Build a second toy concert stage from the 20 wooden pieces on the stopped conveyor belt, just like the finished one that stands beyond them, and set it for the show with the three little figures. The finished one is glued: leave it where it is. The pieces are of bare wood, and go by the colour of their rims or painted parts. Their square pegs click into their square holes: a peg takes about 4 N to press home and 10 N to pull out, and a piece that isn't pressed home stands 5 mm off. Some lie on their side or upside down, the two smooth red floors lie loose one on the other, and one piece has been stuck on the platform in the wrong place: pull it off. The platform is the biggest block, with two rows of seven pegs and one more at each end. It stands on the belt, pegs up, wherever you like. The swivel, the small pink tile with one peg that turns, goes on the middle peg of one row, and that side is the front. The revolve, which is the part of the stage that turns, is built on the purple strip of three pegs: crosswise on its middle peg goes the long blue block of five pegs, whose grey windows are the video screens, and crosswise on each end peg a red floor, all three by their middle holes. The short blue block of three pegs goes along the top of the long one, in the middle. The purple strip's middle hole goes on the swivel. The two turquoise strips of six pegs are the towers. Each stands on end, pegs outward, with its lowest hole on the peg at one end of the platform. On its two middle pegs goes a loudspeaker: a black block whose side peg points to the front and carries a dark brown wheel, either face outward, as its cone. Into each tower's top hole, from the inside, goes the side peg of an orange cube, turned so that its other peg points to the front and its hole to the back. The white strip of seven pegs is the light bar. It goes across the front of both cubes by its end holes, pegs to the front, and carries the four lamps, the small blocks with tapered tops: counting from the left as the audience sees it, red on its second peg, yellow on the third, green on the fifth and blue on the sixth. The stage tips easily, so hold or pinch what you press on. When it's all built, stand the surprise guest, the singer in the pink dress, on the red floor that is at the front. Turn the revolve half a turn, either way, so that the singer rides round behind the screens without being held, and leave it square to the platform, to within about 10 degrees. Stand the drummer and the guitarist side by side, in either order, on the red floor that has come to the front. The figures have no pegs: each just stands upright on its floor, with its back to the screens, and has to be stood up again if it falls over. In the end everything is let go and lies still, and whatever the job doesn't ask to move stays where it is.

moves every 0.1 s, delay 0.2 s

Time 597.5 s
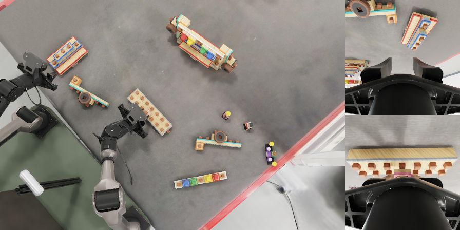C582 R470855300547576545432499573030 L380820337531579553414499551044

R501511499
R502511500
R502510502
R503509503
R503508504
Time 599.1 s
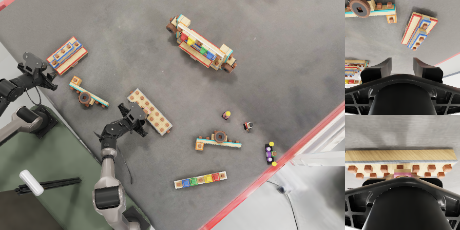C582 R469858301547576545432499573030 L380820337531579553414499551044

R501504499
R501504499
R501504499
R500503499
R500503499
R500503499
R501503499
R500503499
R500503499
R500503499
R500502499
R500502499
R503501497
R506499496500501501490
R504500494
R503500493
R502500492500501500490
R502500491
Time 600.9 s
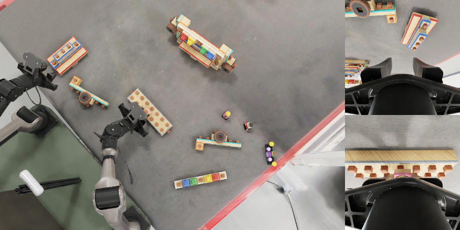C582 R470857301546576546431499572030 L380820337531579553414499551044

R501500491
R501500491
R502499494
R504494500
R504494502
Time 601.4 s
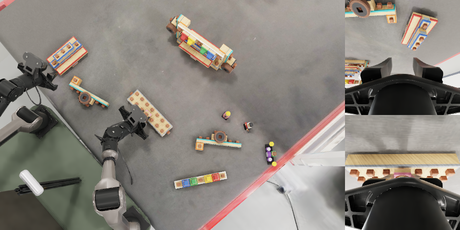C582 R470859299546576545431499572030 L380820337531579553414499551044

R505494503
R505494505
R505494506
R505493507
R505493508
R501494505
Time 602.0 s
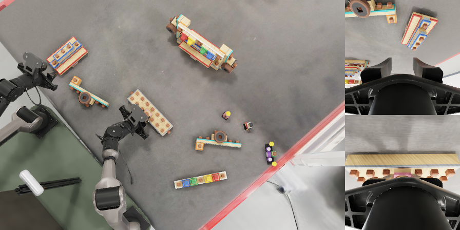C582 R470859300546577545431499572030 L380820337531579553414499551044

R498495502
R497495501
R497495501
R497495501
R497495501
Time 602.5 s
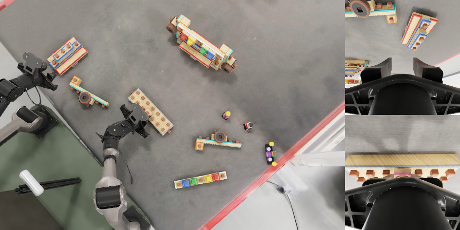C582 R471859300546577544431499573030 L380820337531579553414499551044

R497495501
R498495501
R499495501
R499496501
R499497501
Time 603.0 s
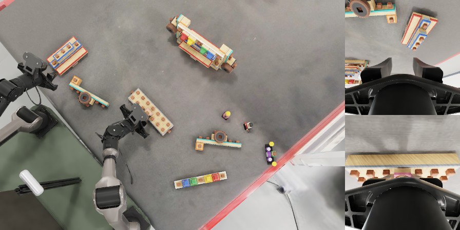C582 R471859300547576544432499573030 L380820337531579553414499551044

R499497501
R499497501
R500498501
R500498501
R500498501
R500498501
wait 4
R500502500
R501504499499500500490
R502507498
R501509497
R500511496498500501490
R499513495497500501490
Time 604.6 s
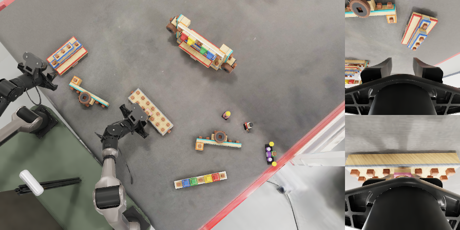C582 R471859300547576544432499574030 L380820337531579553414499551044

R499516494496500501490
R499516494496500502490
R498518492496500502490
R498521491495500502490
R498523490494500503490
R497523490494500503490
R497525489494501503490
R498527488494501503490
R498529487493501503490
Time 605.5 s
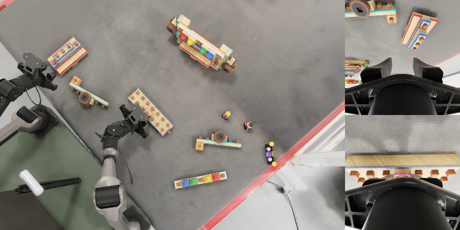C582 R470860300547577544432499574030 L380820337531579553414499551044

R497530486493501503490
R497533485492502504490
R497535483492502504490
R497537482491502504490
R497538481491502504490
R500500500500500500490
R500500500
R499505498
R500505498
R500502500
R501499502501500500490
hold
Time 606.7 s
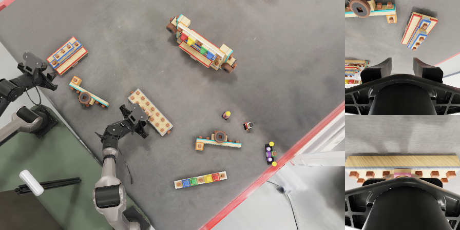C582 R470860300547577543432500574030 L380820337531579553414499551044

hold
hold
hold
R500500501500499500515 L501499501498497498505
R500500500500499500515 L503498502496494495505
R500500500500499500510 L504499504494489492500
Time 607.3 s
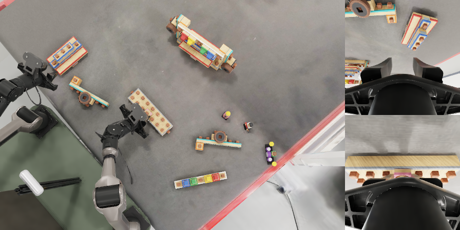C582 R470860300547577543432500574033 L380820338531579553414499551046

L504500505491485489500
R499492497 L504501506490483487500
R496485494 L505501506490482486500
R493472490 L505502506490482486500
R492461486 L505501507490482486500
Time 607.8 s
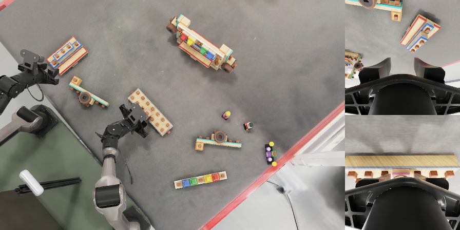C582 R470860300546577544431499573043 L381820340530581550407515533049

R495468489 L504500505493487490500
R510473487499503500500 L504500504495489491500
R522475485499505500500 L504500504495490492500
R531473481499506500500 L504500504494489491500
R526480484499505500500 L504500503495491493500
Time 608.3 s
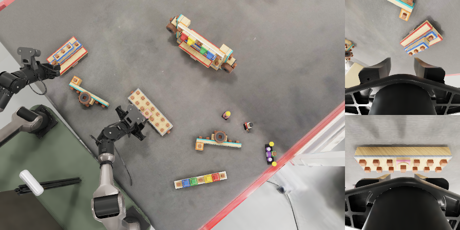C582 R470848296547577543433500574043 L382821342531582548405529512049

R526483482498504501500 L504500503495491492500
R528484479497504501500 L504500503495490491500
R532481475497505501500 L504500503494489491500
R524486481498504501500 L503500502496492493500
R523487480498503501500 L503500502495491492500
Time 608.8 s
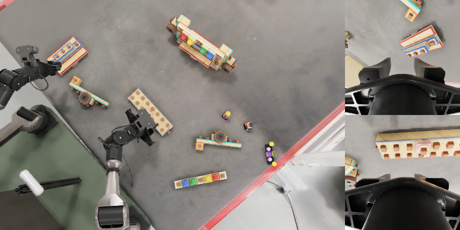C582 R482840289549578538438500579043 L383822344532583546408538496049

R524486477498503501500 L503500503495490492500
R528484473498503502500 L504501503494489491500
R521488480498502501500 L504500502496492492500
R519489479498502502500 L503500503495491492500
R520489476498502502500 L503501503494490492500
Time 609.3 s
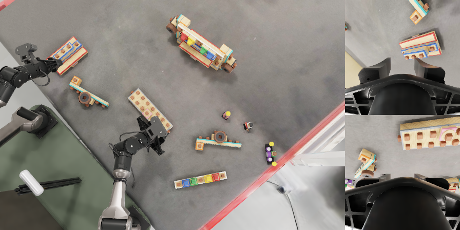C582 R492833279551579533444502583043 L383823345533583544412544481049

R524487470498503502500 L504502503493489491500
R517491478498502502500 L504500502496492492500
R515493477498501502500 L503500502496491492500
R516492474498501503500 L503501502495490491500
R519491468499502503500 L503503501493488491500
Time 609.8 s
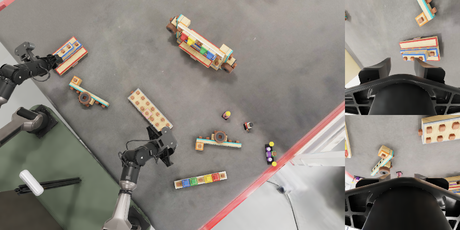C582 R500827269551581529448503585043 L383824347534583544419550468049

R513493478 L503503500494492492500
R511495477499500502500 L503503500494491492500
R511495474499500503500 L503503500494491492500
R513494468499500503500 L503504501493489491500
R509497478 L503504500494491492500
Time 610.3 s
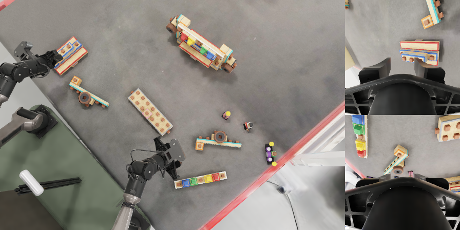C582 R507822256550583525451503587043 L384825349536583543429554454049

R506498477500499502500 L503504500494491492500
R505498474500499503500 L503505499493490492500
R506497468500500503500 L503506500492489491500
R505499479500499503500 L502505498493492492500
R502502479501498503500 L502505498493491492500
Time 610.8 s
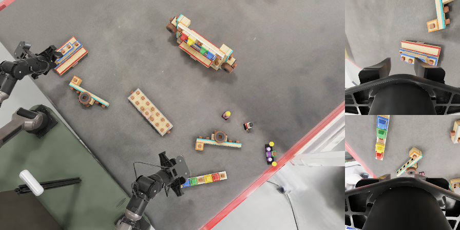C582 R510819240549584523454503589043 L384826351537583542442556441049

R499503475502498503500 L503505498493490491500
R498502469502498502500 L503507499492488490500
R499502481502497502500 L503506498494492492500
R496504483502497501500 L503506498493492492500
R493506480503497501500 L503506498493490491500
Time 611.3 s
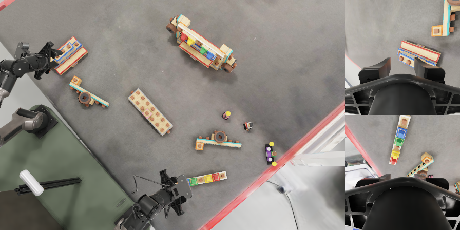C582 R510817225547585522455502589043 L384827353539582542455556431049

R491507474503497501500 L502506499492488490500
R494506485503497501500 L502505497493491492500
R491509487504496500500 L502506498492491491500
R488512486504496499500 L503507498491489490500
R488513487504496498500 L503507498491489490500
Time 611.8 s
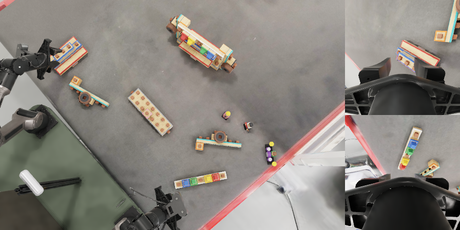C582 R505818212548585523454502589043 L383829355540582542469555422049

R495508499504496499500 L503507499490486488500
R502504508504497500500 L502508500489484487500
R506501513505498501500 L502509501488482485500
R508502514504498501500 L501510501488481485500
R508502514504498501500 L501510501488481485500
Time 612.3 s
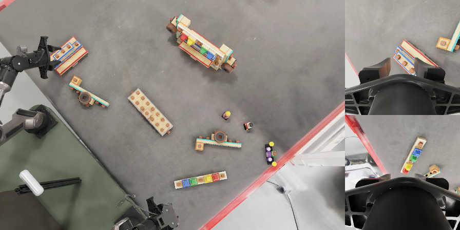C582 R500821205550583525452503588043 L382831358542581541492549413049

R508501515504498501500 L501510501488481484500
R508501513504499501500 L501510501487481484500
R506500509 L501510500487481484500
R504499505 L501510500487481484500
R502499502 L500510499487481484500
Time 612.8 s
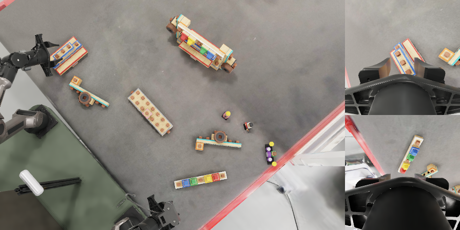C582 R501821208548583528450499587043 L380836362544579543524536410049

L500511499487481484500
L500511499487481484500
L501511498488482484500
L502509497489485485500
L503507495490487487500
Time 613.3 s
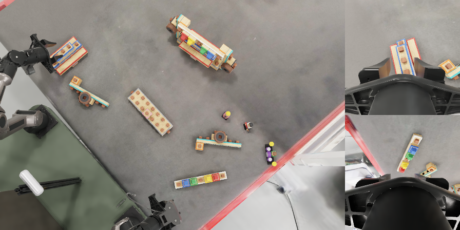C582 R502821208548583529450499587043 L377840365544578544552518416049

L505506494492490489500
L506506493492492490500
L507507492493493490500
L507506492493494490500
L508503491495496492500
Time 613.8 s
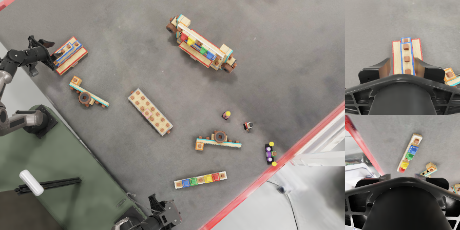C582 R502821208548583529450499587043 L376844367544578545564508424049

L508500490496499493500
L509499490496500494500
L509499489496500494500
L510498489496501494500
L510498489497501494500
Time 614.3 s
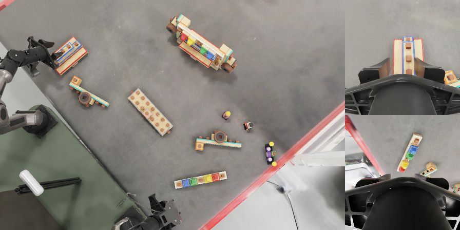C582 R502821208549582529450499587043 L375845368544577546568505426049

L508498490497500495500
L507498492498501496500
L504497495
L502498497
hold
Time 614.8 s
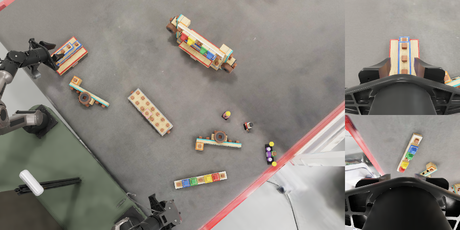C582 R502821208549582529450499587043 L377845365547577544568500427049

hold
hold
hold
L504510502
L507517504
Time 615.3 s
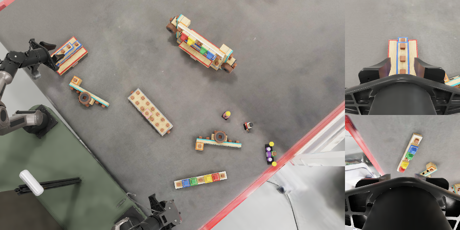C582 R502821208549582529450499587043 L377845365548576544568500426049

L505519506
L504519507
L504517506
L504516505
L503514504
